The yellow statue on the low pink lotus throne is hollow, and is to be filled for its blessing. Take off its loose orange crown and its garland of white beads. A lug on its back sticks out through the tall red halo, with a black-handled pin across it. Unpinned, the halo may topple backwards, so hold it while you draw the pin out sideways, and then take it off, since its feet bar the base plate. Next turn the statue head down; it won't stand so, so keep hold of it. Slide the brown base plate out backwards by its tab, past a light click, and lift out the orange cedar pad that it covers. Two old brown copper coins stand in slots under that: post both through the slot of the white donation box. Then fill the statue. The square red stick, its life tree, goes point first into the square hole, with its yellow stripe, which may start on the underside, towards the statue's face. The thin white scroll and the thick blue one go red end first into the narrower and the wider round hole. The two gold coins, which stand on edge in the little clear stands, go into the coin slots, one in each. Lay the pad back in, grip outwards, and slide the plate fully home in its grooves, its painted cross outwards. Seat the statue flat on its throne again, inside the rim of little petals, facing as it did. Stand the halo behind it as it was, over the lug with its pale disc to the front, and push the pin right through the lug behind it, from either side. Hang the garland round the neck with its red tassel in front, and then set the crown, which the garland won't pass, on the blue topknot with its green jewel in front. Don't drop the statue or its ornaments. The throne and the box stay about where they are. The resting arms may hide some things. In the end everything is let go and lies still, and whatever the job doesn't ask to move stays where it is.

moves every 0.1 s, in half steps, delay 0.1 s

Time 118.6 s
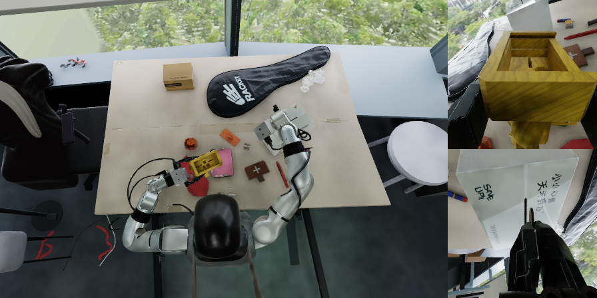C570 R553713352524592532452483586001e552674292 L477718314586518548539536415062e421721251

R531518518501500486499
R529514516501502488499
R523512513501502488499
R524510509501502490499
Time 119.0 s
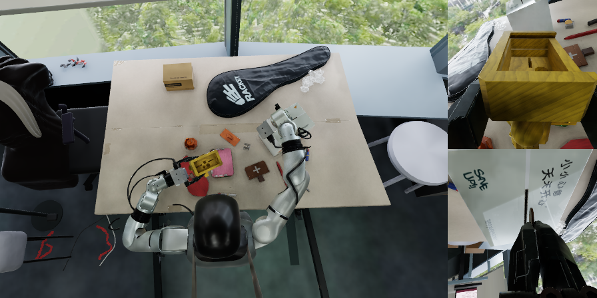C570 R557715355530590533450486585001e550676294 L477718314586518548539536415062e421721251

R522510507501502490499
R520510509500502492499
R520510509500500492499
R520506505500502492499
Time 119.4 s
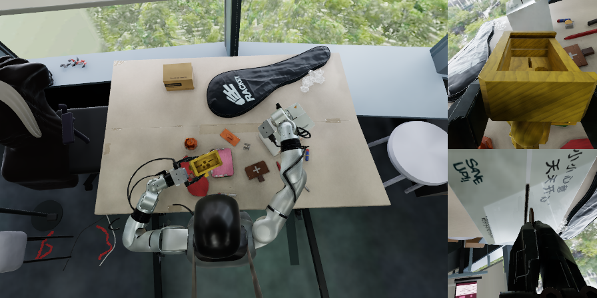C570 R559717357533588533449487585001e549678295 L477718314586518548539536415062e421721251

R516502503500502494499
R510502501
R508502498
R508502498
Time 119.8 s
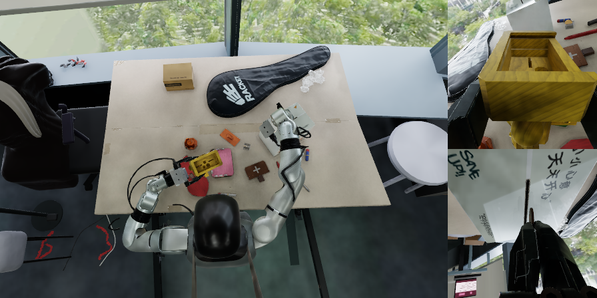C570 R560717357534588534449487585001e548678296 L477718314586518548539536415062e421721251

R508502498
R506500498
hold
hold
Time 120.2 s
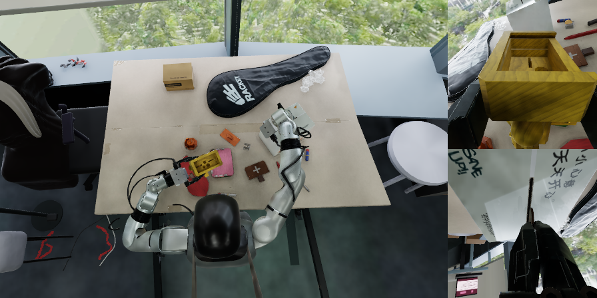C570 R561718357536587533449488585001e548678296 L477718314586518548539536415062e421721251

hold
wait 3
R498506502
R496514502
R496518502
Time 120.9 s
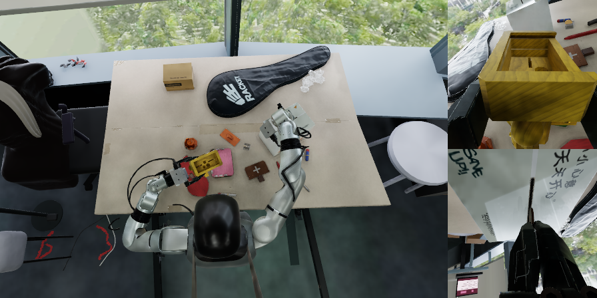C570 R561719357535587533449488585001e549679296 L477718314586518548539536415062e421721251

R498522502
R500514502
R500510502
R498506500
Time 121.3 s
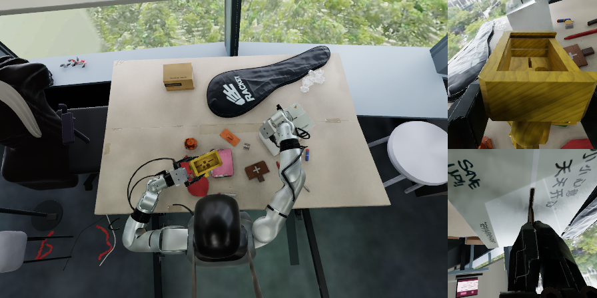C570 R560720357535587533449488585001e549679296 L477718314586518548539536415062e421721251

R502506496
R502510498
R500514502
R500518502
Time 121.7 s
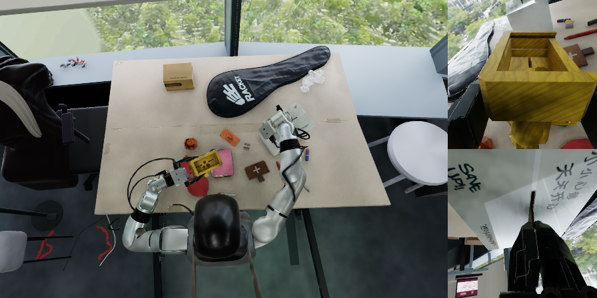C570 R560722357535587533449488585001e549679296 L477718314586518548539536415062e421721251

R500518502
R500512502
R500508500
R498504500
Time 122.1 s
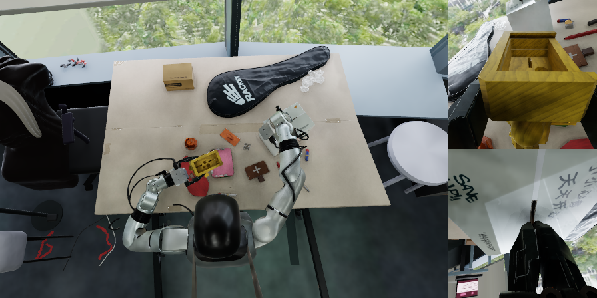C570 R560723358535587533449488585001e549680296 L477718314586518548539536415062e421721251

R500504500
hold
hold
hold
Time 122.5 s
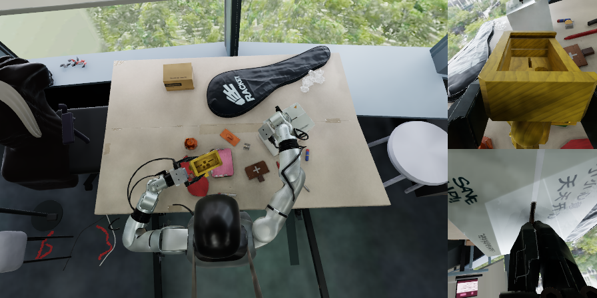C570 R560724358536587533450488586001e549680296 L477718314586518548539536415062e421721251

hold
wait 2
R500500500500498500514
R500500500500498500513
R500500500500498500509
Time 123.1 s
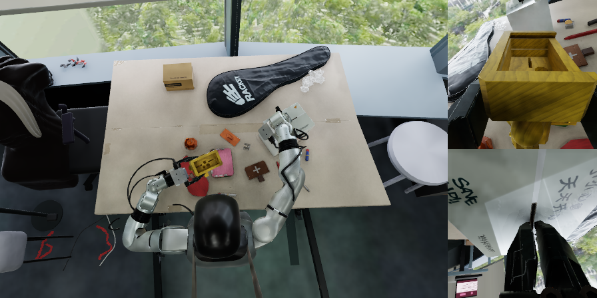C570 R560724358535587533449488585013e549681296 L477718314586518548539536415062e421721251

hold
hold
hold
R500476496
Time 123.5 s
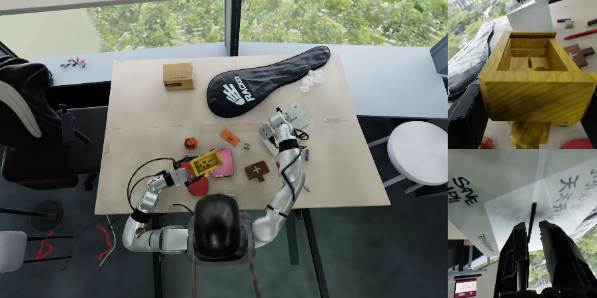C570 R560724358535587533449488585013e549680296 L477718314586518548539536415062e421721251

R502450494
R473454482497498512500
R446476471493494524500
R426494466490490528500
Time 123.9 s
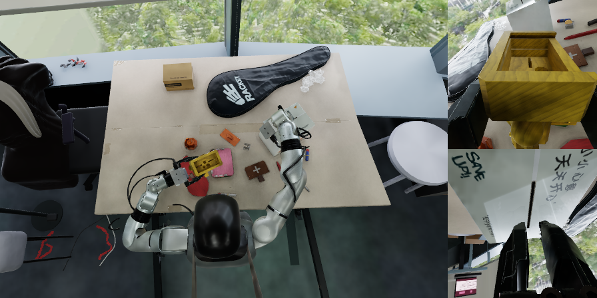C570 R558718355532589532449488585013e551677294 L477718314586518548539536415062e421721251

R418494463492490530500
R416490459492490530500
R416488455492492532500
R414486455490492530500
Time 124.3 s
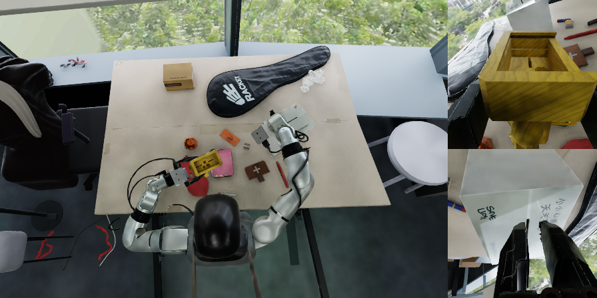C570 R546717348515595528447484583013e554675291 L477718314586518548539536415062e421721251

R416484453490492530500
R417482451490492530500
R440486465495494522500
R440486465495494522500
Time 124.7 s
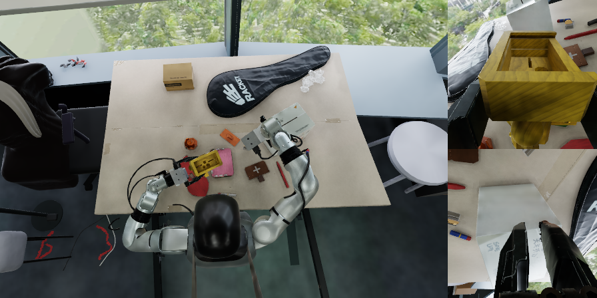C570 R534715340500597523447480583013e556673288 L477718314586518548539536415062e421721251

R434482460493494524500
R423478452492494530500
R444484465495496522500
R442486465495496522500e498484492
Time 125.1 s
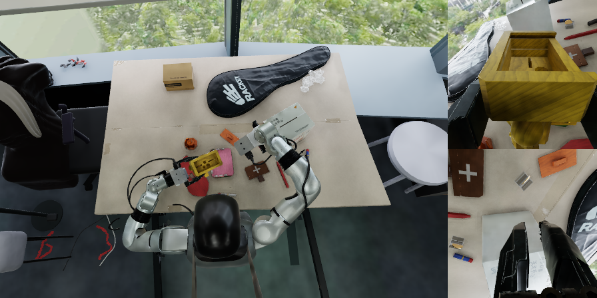C570 R524713333488597519448477582013e557672287 L477718314586518548539536415062e421721251

R434484462493496524500e494482494
R425486452488496527500
R450496463489498519500
R444492465493498520500
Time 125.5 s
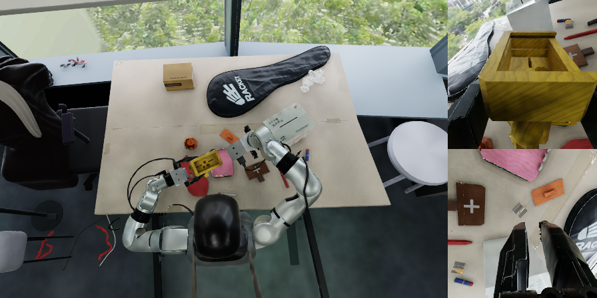C570 R514712327475596514450475583013e557670286 L477718314586518548539536415062e421721251

R432488462495498524500
R420486456492496530500
R442490467493496522500
R442492469493498522500
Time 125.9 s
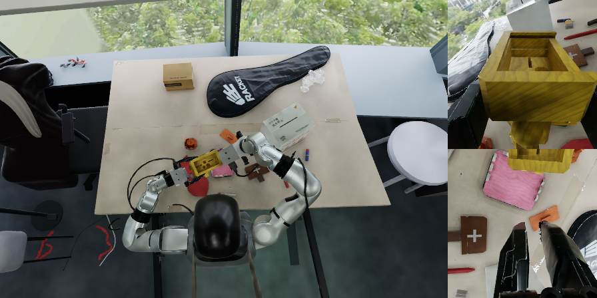C570 R504710321463592511453471584013e556669286 L477718314586518548539536415062e421721251

R432496468493498524500
R422498462491498526500
R441498473493498520500
R451500479493500518500
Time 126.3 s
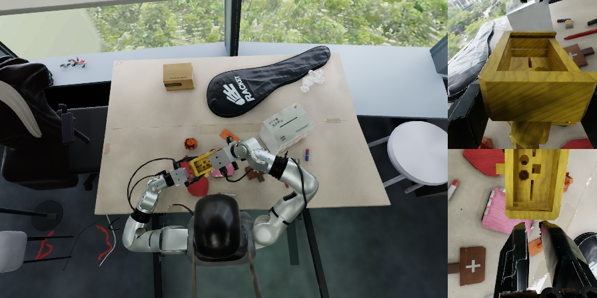C570 R492710316451587508457468585013e554669288 L477718314586518548539536415062e421721251

R457502484495500516500
R457504484495500516500
R471500488495498510500
R475500489495498510500
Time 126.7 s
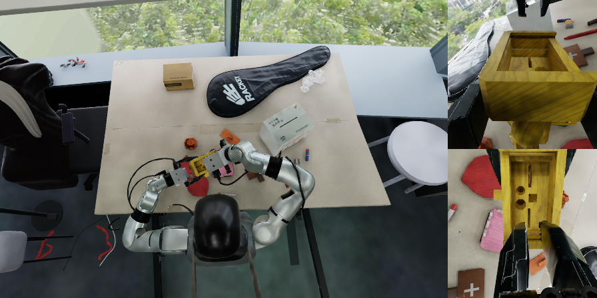C570 R487711314446584506459468585013e552670290 L477718314586518548539536415062e421721251

R476500491498500508500
R476500493497500510500
R476500491498498508500e493514512
R478500491498498508500
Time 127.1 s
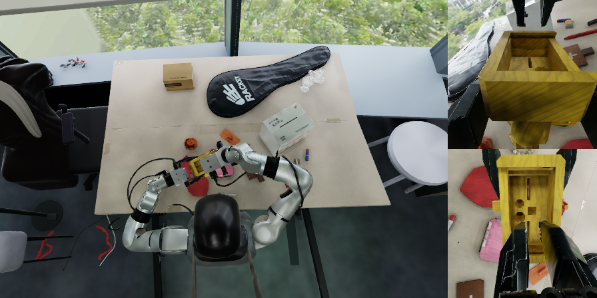C570 R484712313443582505461468586013e551671291 L477718314586518548539536415062e421721251

R478496491498498508500
R480494493500500508500
R484496493
R490498495
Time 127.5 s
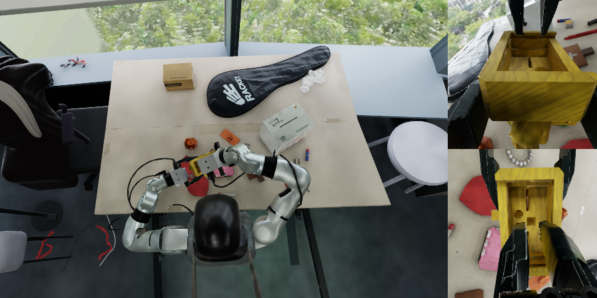C570 R481712313440580505462467586013e550672292 L477718314586518548539536415062e421721251

R492496496
R494496496
R494496496
R494496496
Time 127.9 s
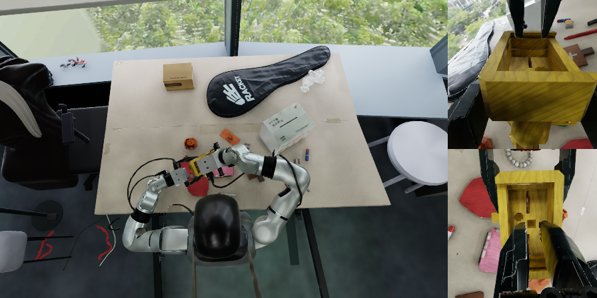C570 R481712312440580504462467586013e550672292 L477718314586518548539536415062e421721251

R496498498
hold
hold
hold
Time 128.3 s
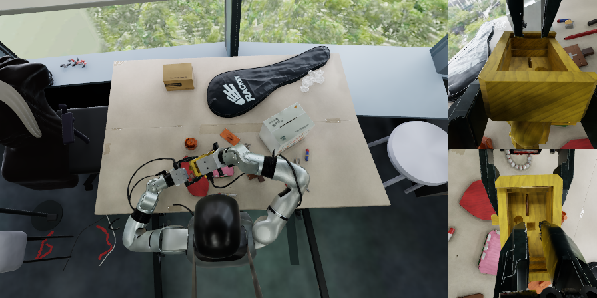C570 R480712312439579504462467586013e549673293 L477718314586518548539536415062e421721251

R486516501
R474534503500498502500
R472538504
R479532509
R486520507
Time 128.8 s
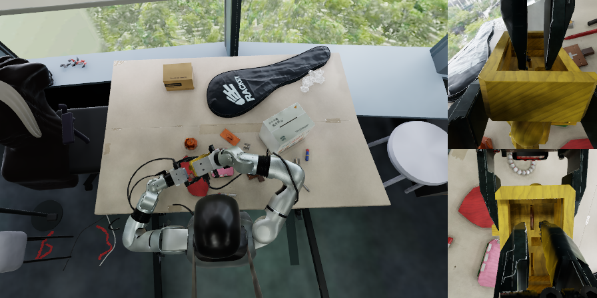C570 R476718312438579502461467586013e547675295 L477718314586518548539536415062e421721251

R490516507
R496508506
R500506506
R502502504
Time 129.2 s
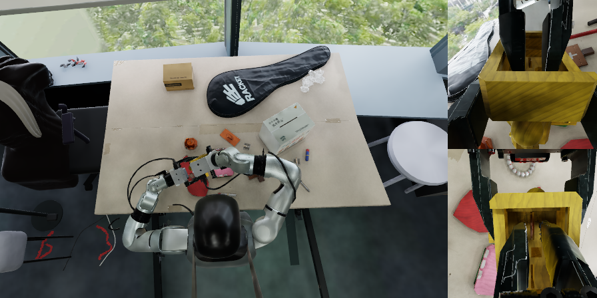C570 R474719312438578502461467586013e545676296 L477718314586518548539536415062e421721251

R502502504
R502502504502500500494
R502502504502500500494
R502502502502500500492
